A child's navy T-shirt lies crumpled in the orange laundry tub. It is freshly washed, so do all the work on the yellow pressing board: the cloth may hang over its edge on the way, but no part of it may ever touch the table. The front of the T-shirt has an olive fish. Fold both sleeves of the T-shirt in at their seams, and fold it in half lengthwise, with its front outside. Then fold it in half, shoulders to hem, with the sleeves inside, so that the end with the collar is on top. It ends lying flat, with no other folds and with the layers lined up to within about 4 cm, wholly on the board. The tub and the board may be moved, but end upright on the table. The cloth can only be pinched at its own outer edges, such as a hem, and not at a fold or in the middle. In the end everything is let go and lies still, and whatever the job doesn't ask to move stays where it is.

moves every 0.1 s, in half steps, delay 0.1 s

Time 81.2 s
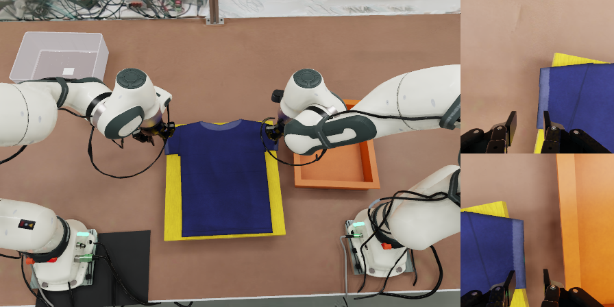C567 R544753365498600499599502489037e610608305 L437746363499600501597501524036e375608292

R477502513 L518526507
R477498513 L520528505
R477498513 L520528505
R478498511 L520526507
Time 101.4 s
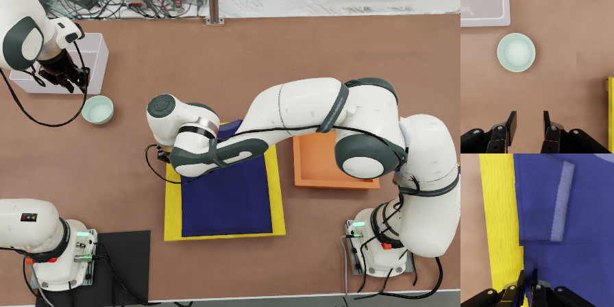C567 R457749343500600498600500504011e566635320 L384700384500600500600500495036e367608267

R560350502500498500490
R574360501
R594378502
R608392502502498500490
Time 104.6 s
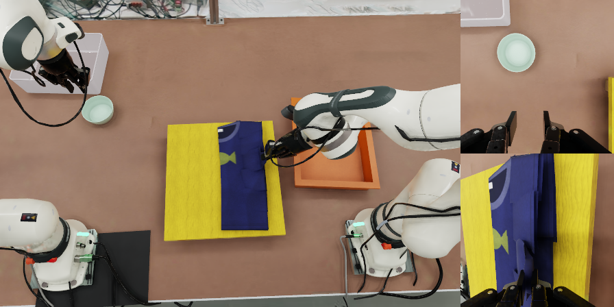C567 R527745347435576493576565506011e619606299 L384700384500600500600500495036e367608267

R528528497499500514490
R528524499500502510490
R526518499
R524514499
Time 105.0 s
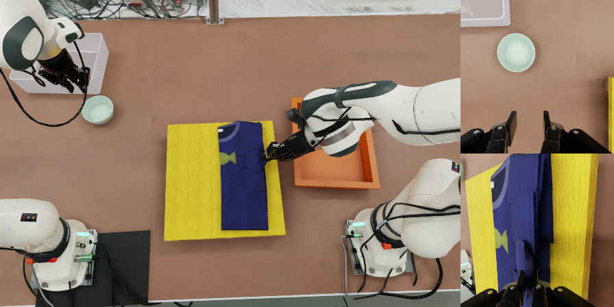C567 R527747347430571492571570506011e617606301 L384700384500600500600500495036e367608267

R522510497
R522510497
R522510497
R520508497
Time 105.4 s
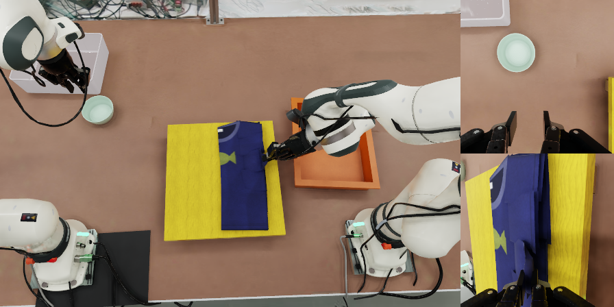C567 R528747347430571493571570506011e617606301 L384700384500600500600500495036e367608267

R516506497
R508500498
R502498498
R498496498
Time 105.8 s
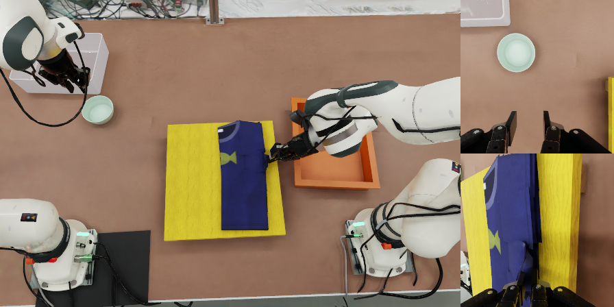C567 R530749347431572493571570505011e617606302 L384700384500600500600500495036e367608267

R498494498
R498494498
R498494498
R498494498
R498496498
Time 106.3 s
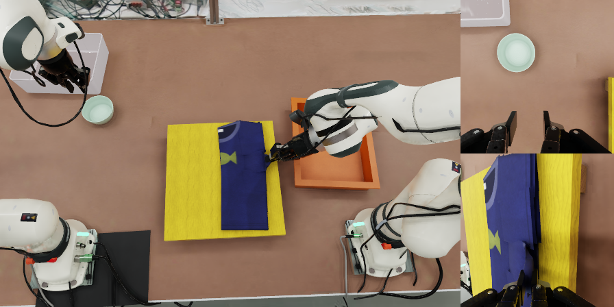C567 R530749347430571493571570505011e617606301 L384700384500600500600500495036e367608267

R500496498
hold
hold
hold
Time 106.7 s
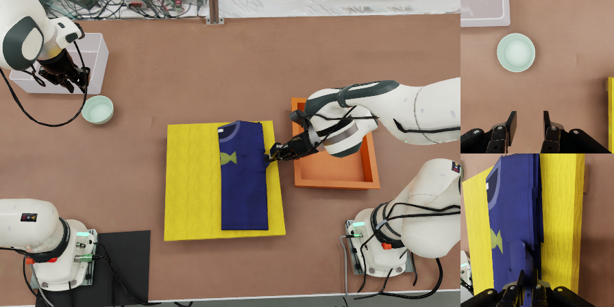C567 R530748347430571493571570505011e618606301 L384700384500600500600500495036e367608267

hold
hold
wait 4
R498500500500500500526
R498500500500500500526
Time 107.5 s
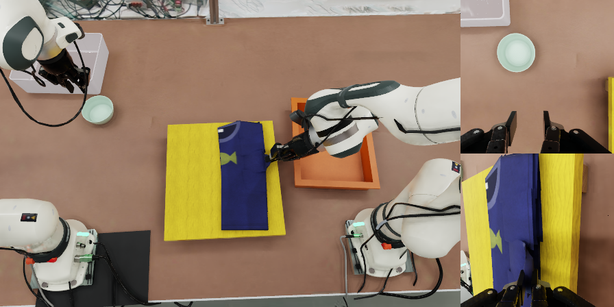C567 R530748347430571493571570505011e618606301 L384700384500600500600500495036e367608267

R498500500500500500526
R500500500500500500514
hold
hold
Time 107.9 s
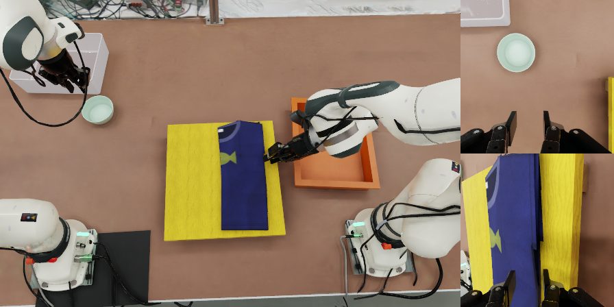C567 R530748346430571493571570506037e618606301 L384700384500600500600500495036e367608267

hold
hold
hold
hold
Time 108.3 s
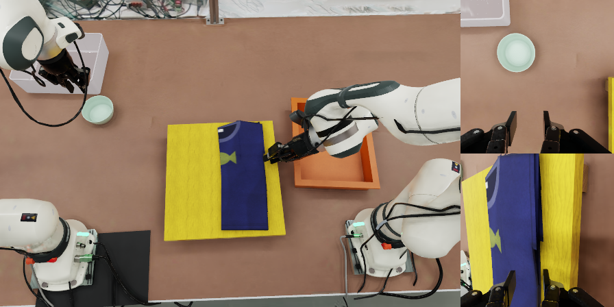C567 R530748346430571493571570506037e619606301 L384700384500600500600500495036e367608267

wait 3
R506462502501500486500
R514426503503500470500
R514394503505496462500
R508372500510494460500e616508390
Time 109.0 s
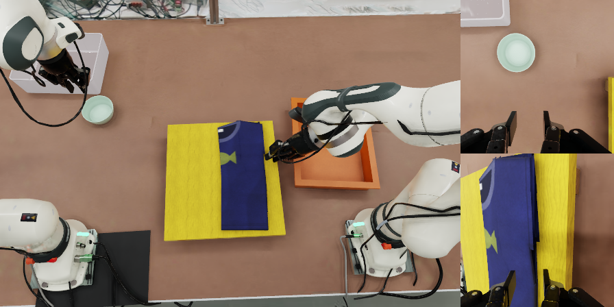C567 R532746348437577492577563505037e622606298 L384700384500600500600500495036e367608267

R504390504513486466500e582508407
R507418516515478471500e541506430
R505458526515468477500
R495490534511462480500
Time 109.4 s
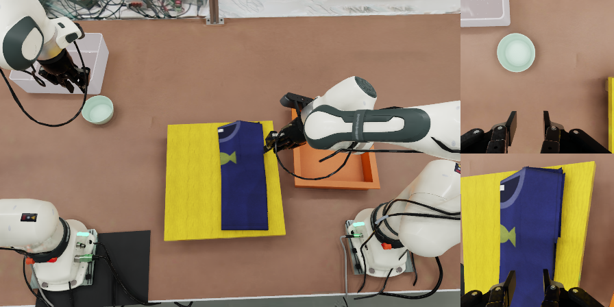C567 R530729348450586494585551516037e633607288 L384700384500600500600500495036e367608267

R480512541509456482500
R470522545509452482500
R464530549509450480500
R462534553509448480500
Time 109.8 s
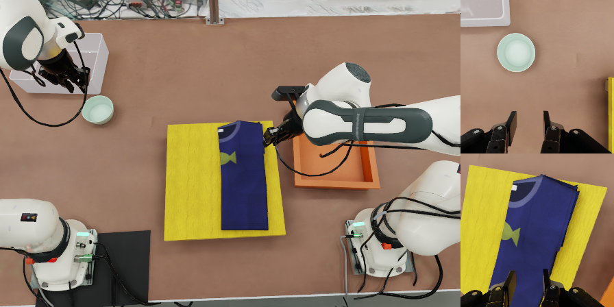C567 R528726352457590492581543539037e630606289 L384700384500600500600500495036e367608267

R462534555509448480500
R464532555507448482500
R466532555507448482500
R468530555507448482500
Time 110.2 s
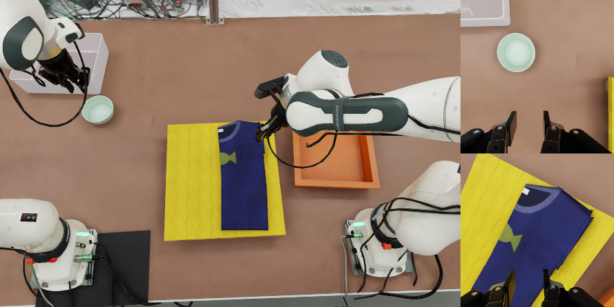C567 R523727357464593489573536558037e622606295 L384700384500600500600500495036e367608267

R468530553507448482500
R468532553509448482500
R468532553509448482500
R468534553509448480500
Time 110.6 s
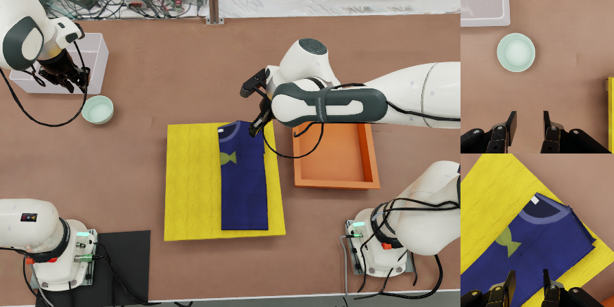C567 R517727364472595489556526579037e613607302 L384700384500600500600500495036e367608267

R468534551507448480500
R466534549507448480500
R464534549507448480500
R464534547507448480500
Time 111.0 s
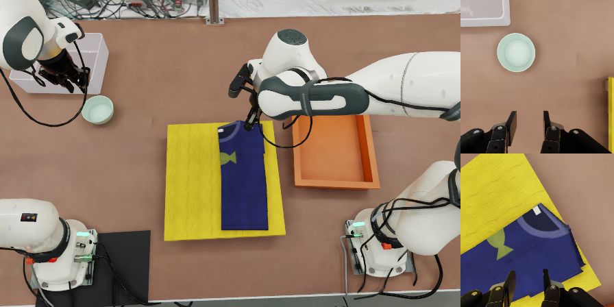C567 R514727370479597490539518590037e607608306 L384700384500600500600500495036e367608267

R464536547509450480500
R464536547509450482500
R464538545509448480500
R466538545507448480500
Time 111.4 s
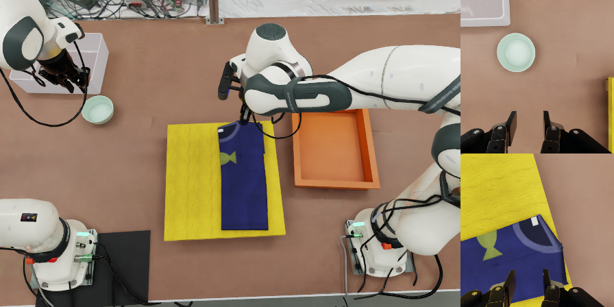C567 R508728376487599494515508599037e600611311 L384700384500600500600500495036e367608267

R466538545507448480500
R466538547507450480500
R470548545507456480500
R474556541505460482500
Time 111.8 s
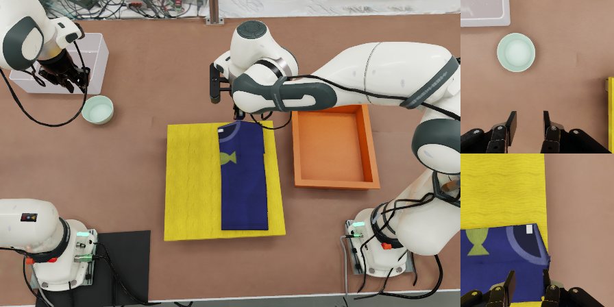C567 R503728381493600498494502600037e595614314 L384700384500600500600500495036e367608267

R483576531503470484500
R491592524501478486500
R497600518498486488500
R499600514498490490500
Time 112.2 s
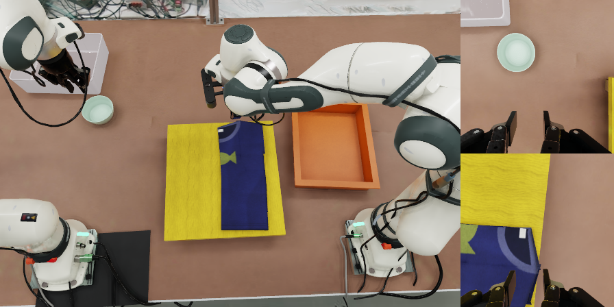C567 R500735384497600500481499598037e589617318 L384700384500600500600500495036e367608267

R502592512498492490500
R502572512498494492500
R504564510498494492500
R504558508498494492500
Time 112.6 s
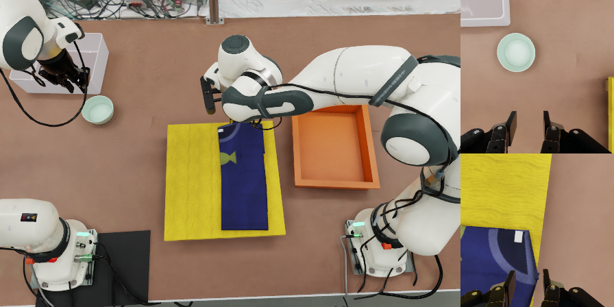C567 R500743385498600500480499598037e586620320 L384700384500600500600500495036e367608267

R506556508498494492500
R506558508498494492500
R506560508498496492500
R506560506498496492500
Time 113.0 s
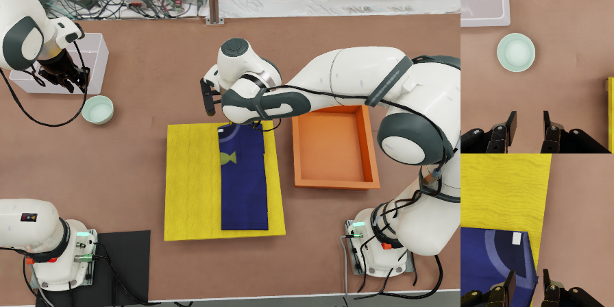C567 R499745385498600500480499598037e585621321 L384700384500600500600500495036e367608267

R506560506498496492500
R508556506498496492500
R508550506498496492500
R508544506498496494500
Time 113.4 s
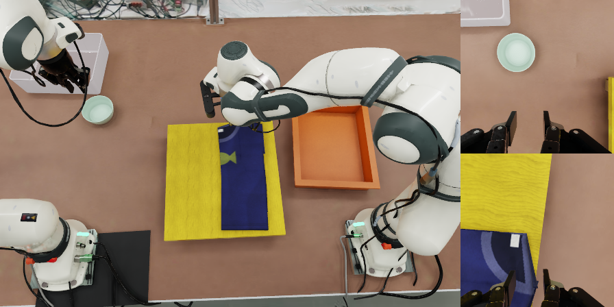C567 R499748385498600500480499598037e584622322 L384700384500600500600500495036e367608267

R508540506498496494500
R510538504498496492500
R512540504496496492500
R510536504496496494500
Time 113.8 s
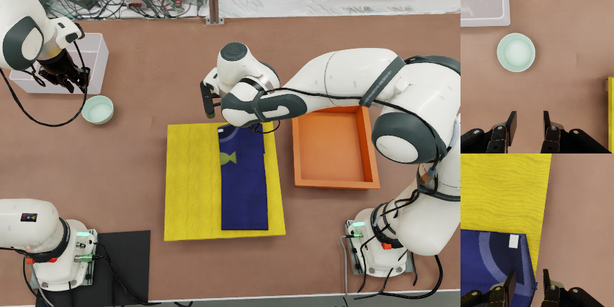C567 R499749385498600501479499598037e583622322 L384700384500600500600500495036e367608267

R506526504496496496500
R500512508
R498498508
R498492504
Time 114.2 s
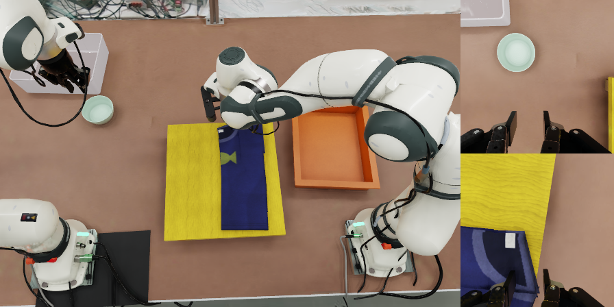C567 R500754385501600499478501597037e581624324 L384700384500600500600500495036e367608267

R500494500
R502498496
R502498496
R502500496
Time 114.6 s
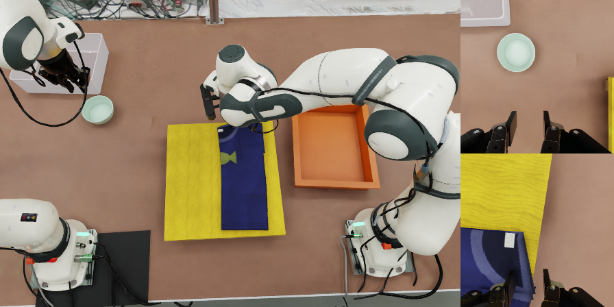C567 R500753386500600499477501597037e582624324 L384700384500600500600500495036e367608267

hold
hold
hold
R502498498500502500463
R502498500502502500463
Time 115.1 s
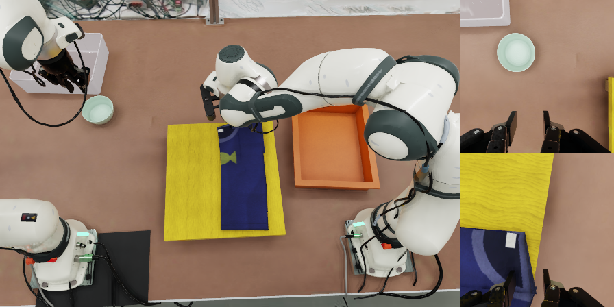C567 R500753386501600499477501597036e582624324 L384700384500600500600500495036e367608267

R502498500502502500465
R502498500502502500482
R500498498500502500488
R500498498500502500488
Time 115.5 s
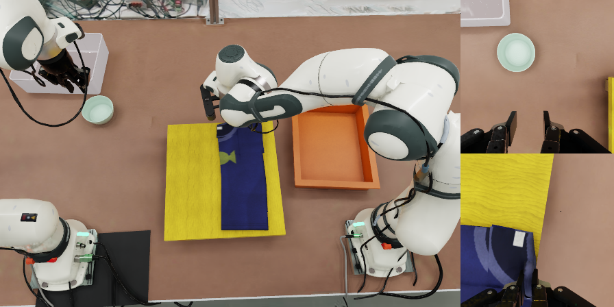C567 R500753386501600499477501597012e582624324 L384700384500600500600500495036e367608267

R500498498500502500488
hold
hold
hold
hold
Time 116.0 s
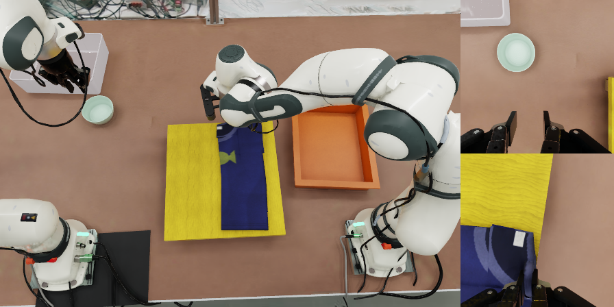C567 R500753386501600499478501598012e582624324 L384700384500600500600500495036e367608267

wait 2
R499464526502502494490
R500430552502502488490
R497396570505504484490
R493378580505506482490
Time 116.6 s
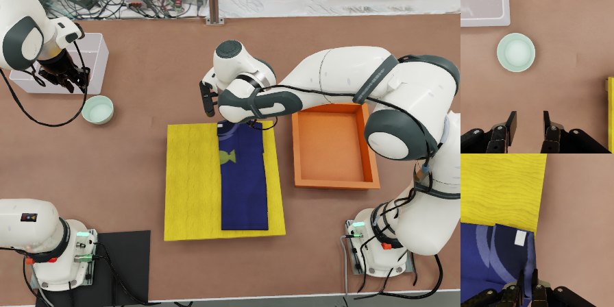C567 R501748389504600499479502598012e582624325 L384700384500600500600500495036e367608267

R492378562505508484490
R490384542505508486490
R492400496504508488490
R496410458502508490490
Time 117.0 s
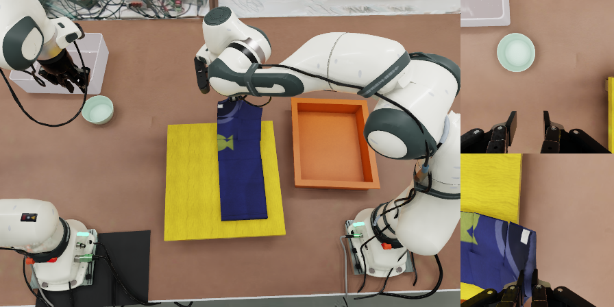C567 R501729397511599500483502599012e582624324 L384700384500600500600500495036e367608267

R499420420502508492490
R504424400502508494490
R508436396504506494490
R516452399504506496490
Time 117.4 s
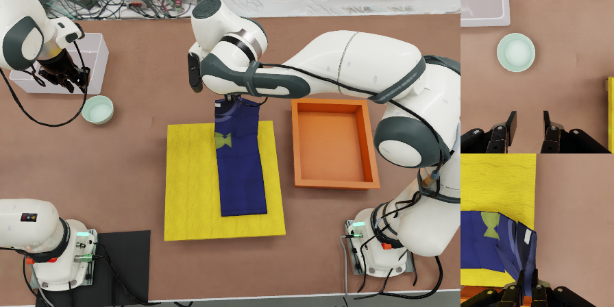C567 R499714384516599500489501599012e585620318 L384700384500600500600500495036e367608267

R520466407504504496490
R522476409506504498490
R522482409506504498490
R520484409506502498490
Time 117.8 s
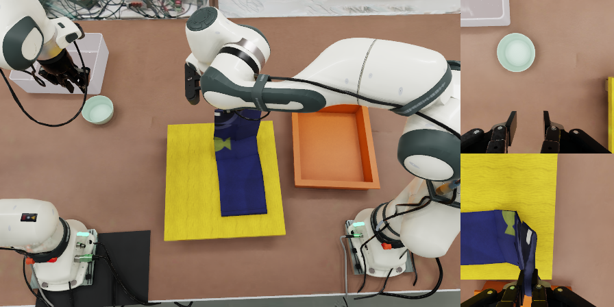C567 R500708370517599502493499600012e590615312 L384700384500600500600500495036e367608267

R518486405506502500490
R518486403508502500490
R518486407508502500490
R518492405510502500490
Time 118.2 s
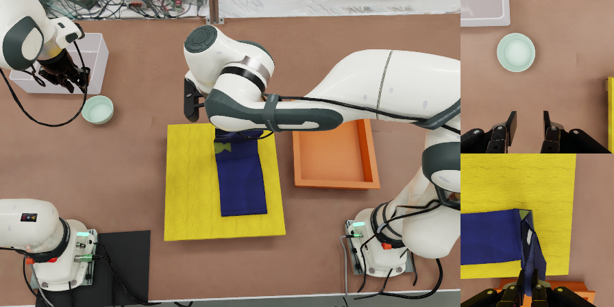C567 R501705356518598505495496600012e595612306 L384700384500600500600500495036e367608267

R518498405510502502490
R516502409510502502490
R514510410512502504490
R512516410514502505490
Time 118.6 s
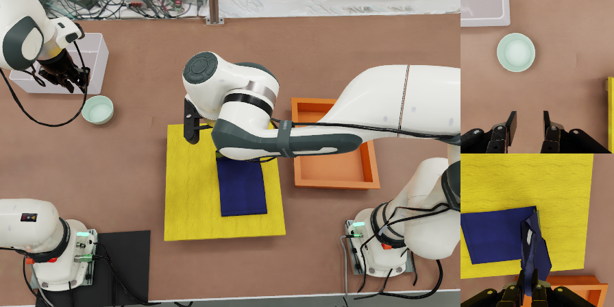C567 R502704341519598509497492600012e600609301 L384700384500600500600500495036e367608267

R509520414514502507490
R509532414516502507490
R507540418516502507490
R507544424516502507490
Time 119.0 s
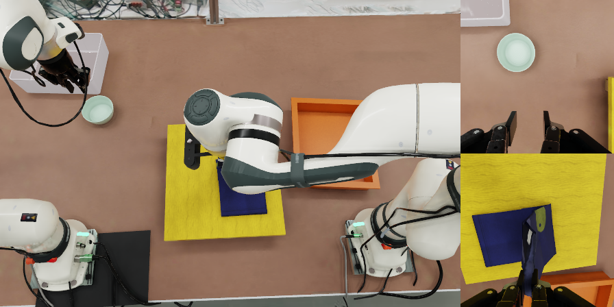C567 R503708328518597515500484599012e604608297 L384700384500600500600500495036e367608267

R507554428514500507490
R507560432514500507490
R507562436514500507490
R507566436516500507490
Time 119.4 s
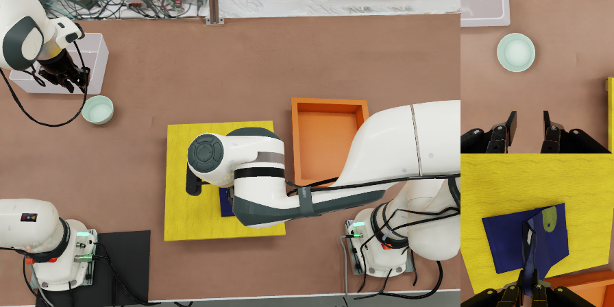C567 R504716317517596522502477597012e605608294 L384700384500600500600500495036e367608267

R503568434516500509490
R501570432514500509490
R499574432516500507490
R497574436516500505490
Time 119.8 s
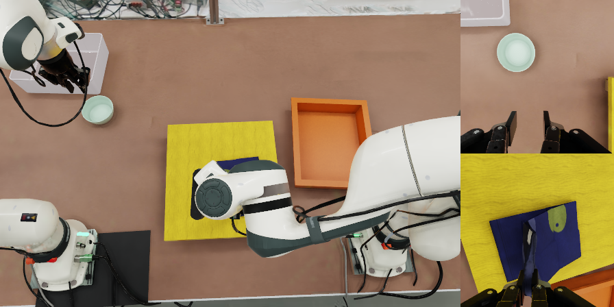C567 R506723309515594530504469595012e604608293 L384700384500600500600500495036e367608267

R494572442516498505490
R492560454510498504490
R491554462510498502490
R491546472510498502490
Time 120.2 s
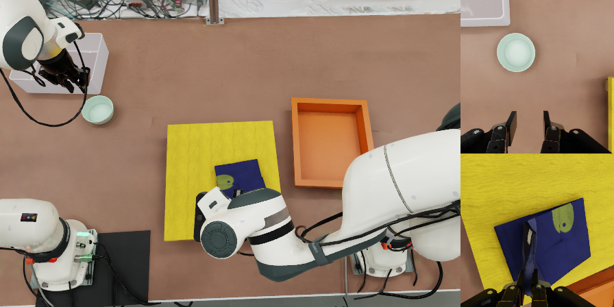C567 R507731301514591538505461592012e600609291 L384700384500600500600500495036e367608267

R491542474510498502490
R491538474510498502490
R491534476508496502490
R491532478506496500490
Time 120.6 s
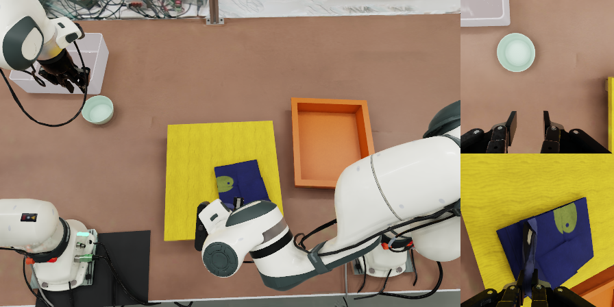C567 R507736298513589544506455589012e596610291 L384700384500600500600500495036e367608267

R491530480504498500490
R493528480504498500490
R493528480506498500490
R493526482
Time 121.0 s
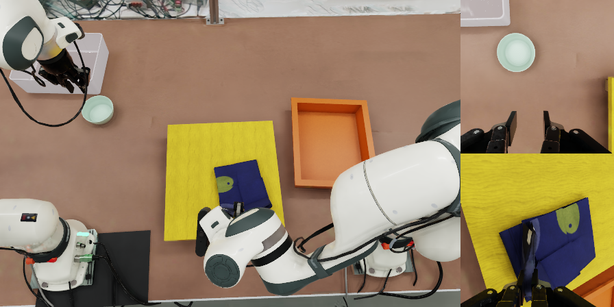C567 R506738297512587547506452587012e594611290 L384700384500600500600500495036e367608267

R493522484
R495520486
R492516490
R492514490
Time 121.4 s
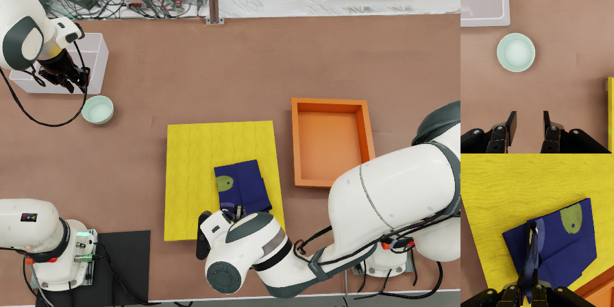C567 R507739296511586549506450586012e593612290 L384700384500600500600500495036e367608267

R492514490
R492512490
R494510492
R496506496
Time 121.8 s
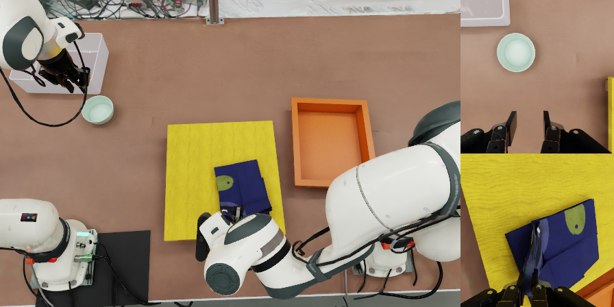C567 R506741295511587549505450587012e592612290 L384700384500600500600500495036e367608267

hold
R498496502
R500494502
R502494502
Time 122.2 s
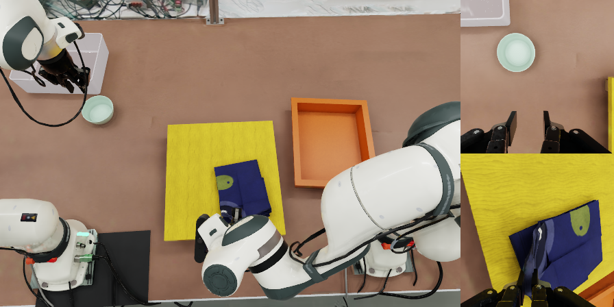C567 R505742294512587549505451587012e590613290 L384700384500600500600500495036e367608267

R502494502
R502494502
R502496502
R502496502
R502496502
R502496502
R502496502
R502496502
R502496502
R502498502
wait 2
